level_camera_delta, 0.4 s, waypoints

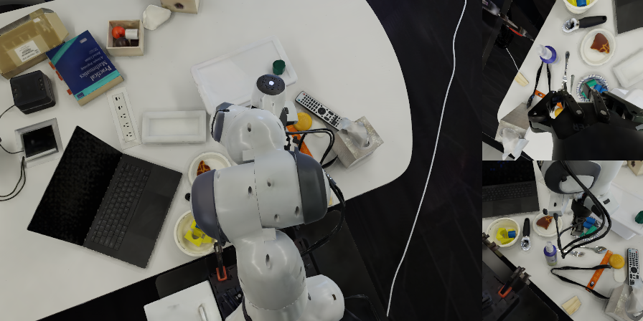R 51 1255 403, -4 99 -15, -82 5 57, 45. Camera 1443, -1 96 27, 100 1 0

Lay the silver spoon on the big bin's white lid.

R556583593493509512499
